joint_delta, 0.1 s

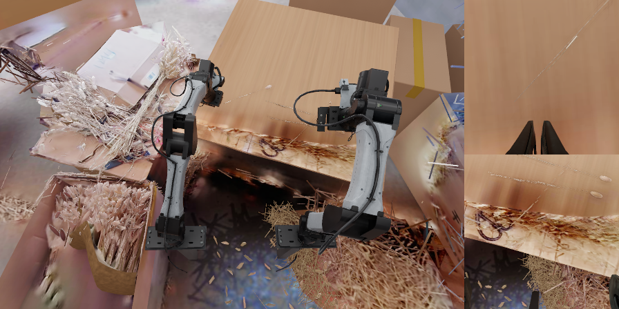R joints -14 76 99 -83 -6 -11, 276 -280 817, 50 -2 -86, -3 -100 0, 98. L joints -10 144 131 -53 8 10, 568 101 559, 36 -22 -91, -38 -92 7, 8. Camera -177 44 1455, 47 -1 -88, -1 -100 1

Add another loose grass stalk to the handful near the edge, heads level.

L504484471617604716501
